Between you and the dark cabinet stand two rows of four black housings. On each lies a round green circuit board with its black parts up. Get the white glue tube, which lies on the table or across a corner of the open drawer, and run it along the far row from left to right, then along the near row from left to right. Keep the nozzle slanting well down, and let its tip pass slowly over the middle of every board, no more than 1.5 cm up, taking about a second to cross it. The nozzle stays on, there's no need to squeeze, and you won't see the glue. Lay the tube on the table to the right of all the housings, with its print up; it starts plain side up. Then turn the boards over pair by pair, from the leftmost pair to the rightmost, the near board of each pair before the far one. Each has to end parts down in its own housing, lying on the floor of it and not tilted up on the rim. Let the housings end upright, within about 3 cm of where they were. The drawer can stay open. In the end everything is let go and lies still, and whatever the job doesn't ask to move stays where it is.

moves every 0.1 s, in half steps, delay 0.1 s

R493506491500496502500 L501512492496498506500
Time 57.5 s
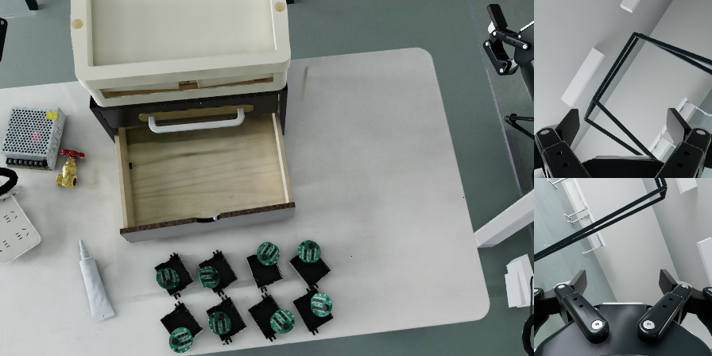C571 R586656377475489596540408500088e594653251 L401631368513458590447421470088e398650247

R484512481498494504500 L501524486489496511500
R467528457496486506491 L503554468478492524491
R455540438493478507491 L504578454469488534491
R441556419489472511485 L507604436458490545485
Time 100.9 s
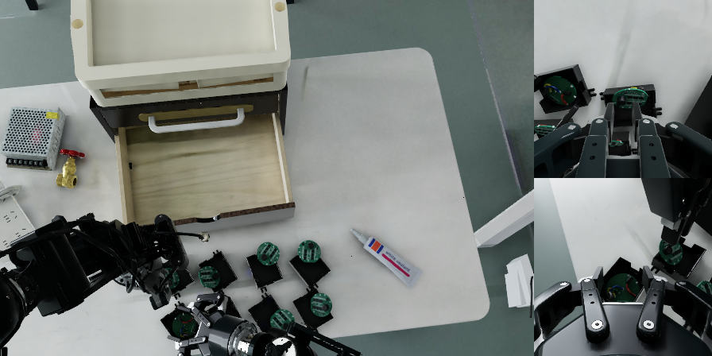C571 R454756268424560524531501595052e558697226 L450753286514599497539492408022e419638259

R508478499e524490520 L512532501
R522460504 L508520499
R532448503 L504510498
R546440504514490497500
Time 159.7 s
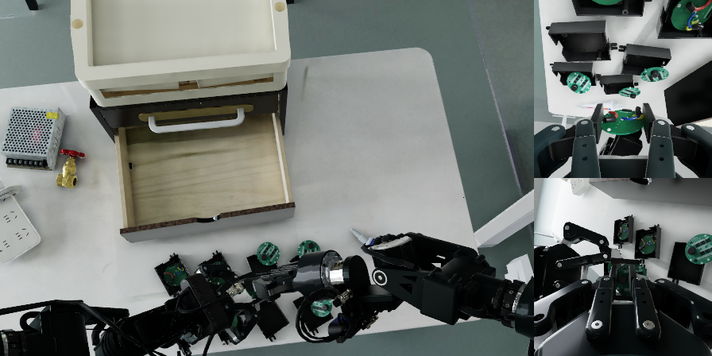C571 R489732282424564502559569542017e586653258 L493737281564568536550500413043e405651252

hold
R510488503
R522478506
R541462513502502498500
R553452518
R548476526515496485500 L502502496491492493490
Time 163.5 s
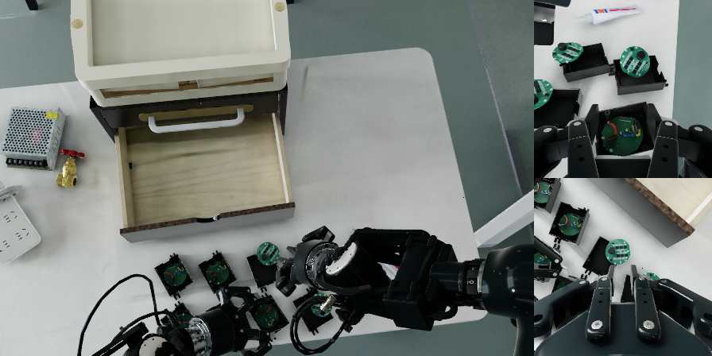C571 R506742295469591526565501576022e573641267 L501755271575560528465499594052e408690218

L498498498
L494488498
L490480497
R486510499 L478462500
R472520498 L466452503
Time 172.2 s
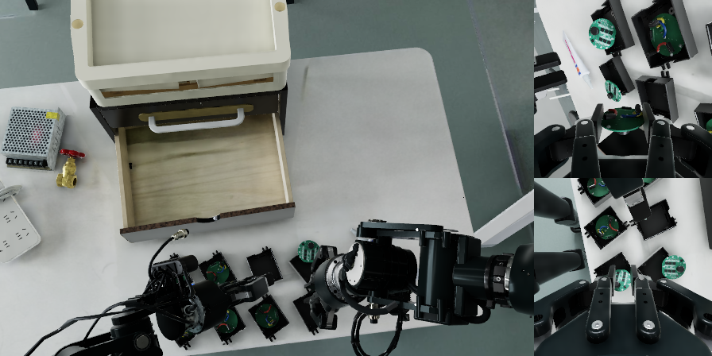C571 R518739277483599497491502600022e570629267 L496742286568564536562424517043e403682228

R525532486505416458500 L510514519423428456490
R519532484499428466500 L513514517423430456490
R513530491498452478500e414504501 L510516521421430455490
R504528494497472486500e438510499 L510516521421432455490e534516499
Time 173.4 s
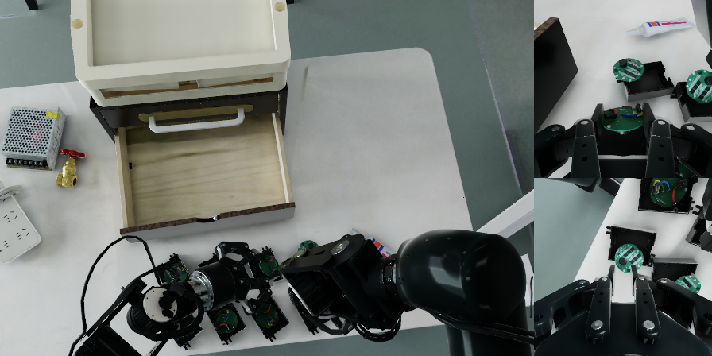C571 R524748274512599497441510580022e545628270 L500754294572560535456500590043e419692224

L498506504
hold
hold
hold
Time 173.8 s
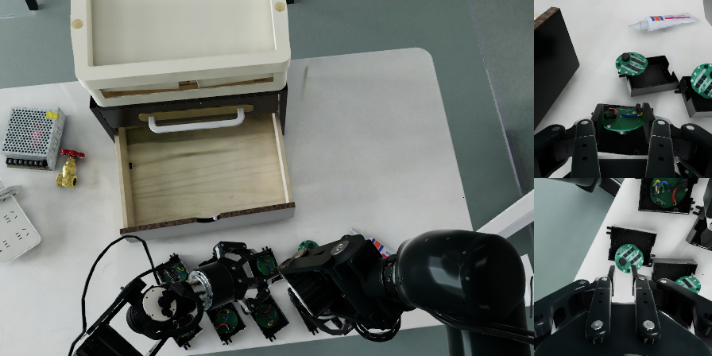C571 R524748274512599497441510580022e545628270 L500755294572560536456500590043e419691225

L500498500
hold
L498500498
L496502498e487490511
Le487490511
L496500502
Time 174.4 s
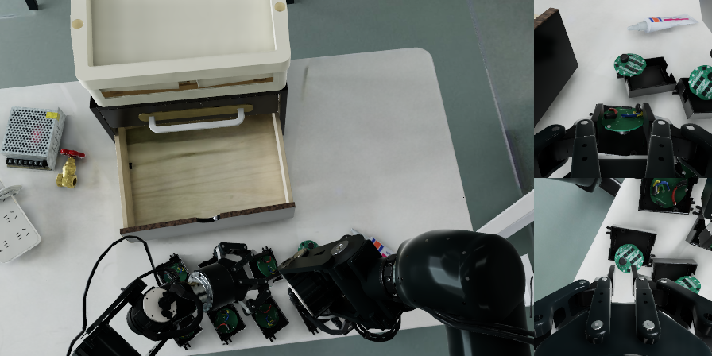C571 R524748274512599497441510580022e545628270 L500755294572560535456500590043e418691225

L500498502500500500514
L502500498500500498511
L500502498500500500508
L498504498
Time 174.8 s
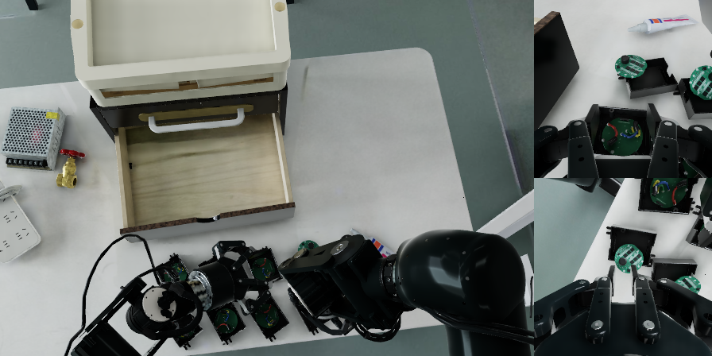C571 R524748274512599497441510580022e545628270 L500755294572560536456499590052e418690226

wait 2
L500498502
L500498502
L496488500
R500502500 L492476495
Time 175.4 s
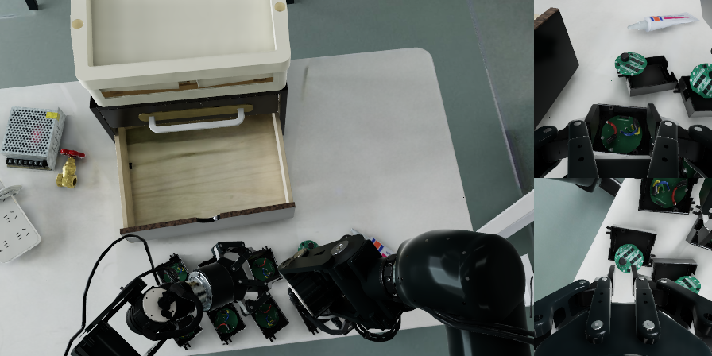C571 R524748274512599497441510580022e545628270 L500754294572560535456499590052e416690226

R500498500 L479464486e456486494
R500494498 L470456479e443482489
R500496498 L449448464
R500502502 L438438451
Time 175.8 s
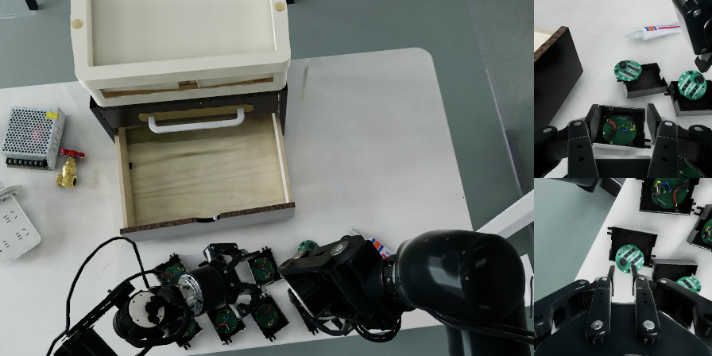C571 R524748274512599497440510580022e545628270 L495744289572560535456499590052e406686222

L423432439
L417426435
L424436444
L438450453
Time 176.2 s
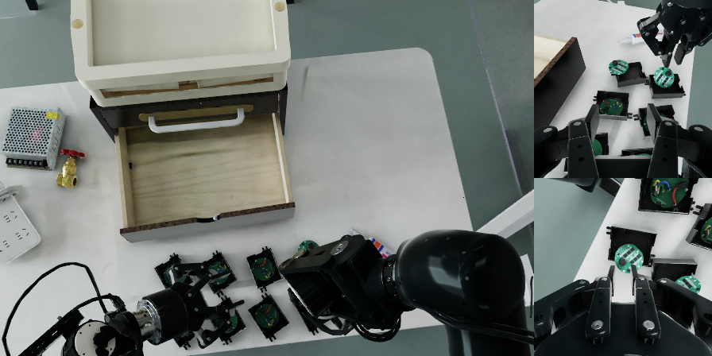C571 R524748274512599497441510580022e545628270 L480730278572559536456499590052e392680212

L462470469
L477486482
L491496493e488484499
L496500498e492490503
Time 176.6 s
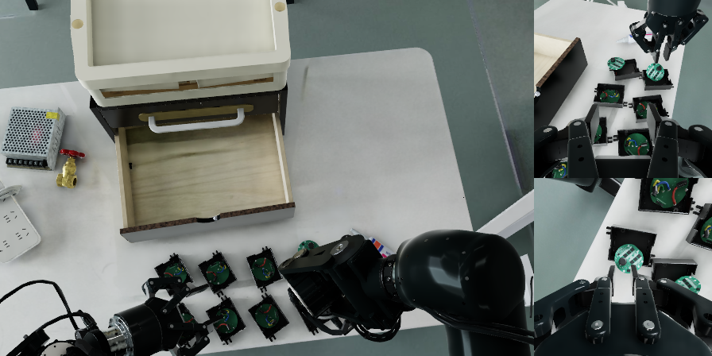C571 R524748274512599497441510580022e545628270 L475725273572560536456500590052e386675207

hold
hold
hold
R498504498 L500500500508506505500
R498510496 L500500500515514507500
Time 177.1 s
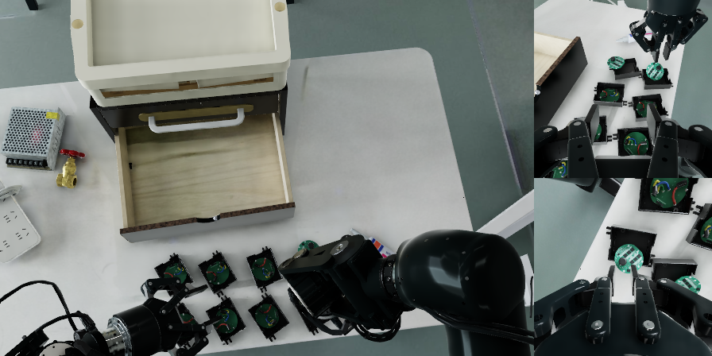C571 R523748274512599497441510580022e544629270 L475726274571560536457497590052e385673208

R499524494 L500500500535530519506
R499534494 L496502500552544528506
R497536492 L500500498567558536508
R497534492 L498502498575564542505
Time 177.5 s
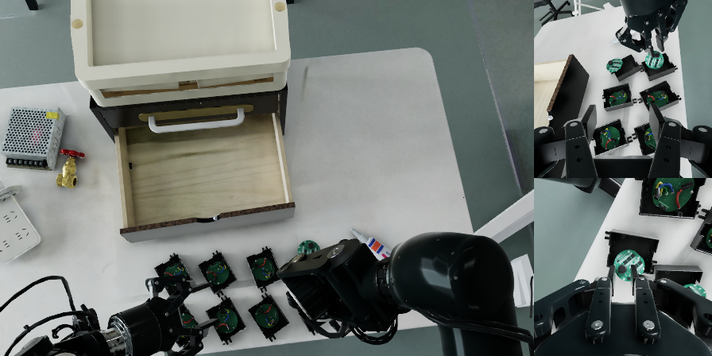C571 R523754273512599497441510580022e543633271 L475726274571560536490458590059e383669212

R499524494 L500502498577568544500
R500512496 L500500498577570544500
R500504500 L498500500577570544500
L498500500577570542500
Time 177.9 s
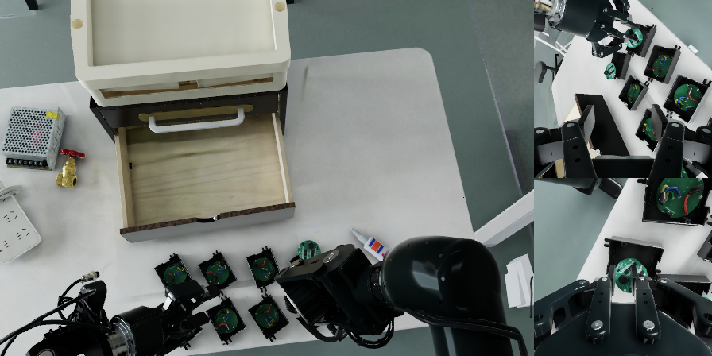C571 R522757272512599497441510580022e542636271 L475726273569563536547423544061e381663217

R502500502500500498484 L500500500575570542500
R502500502500500498484 L498502500575570544500
R502500502500500500490 L498500502575570544500
L498500500573570544500
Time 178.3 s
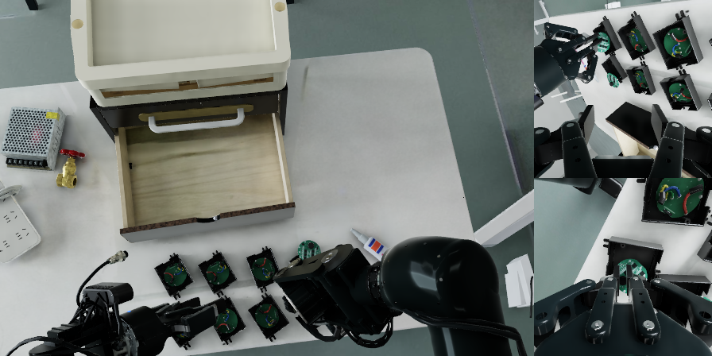C571 R522757272513599497441510580011e542636271 L475726273567565536574440469061e381658222

R502498500 L500500500573572544500e505466535
R502496500 L500500500573574544500e507466535
R500484500 L500498502573574544500
R500472502502504500490 L500500502571572544500
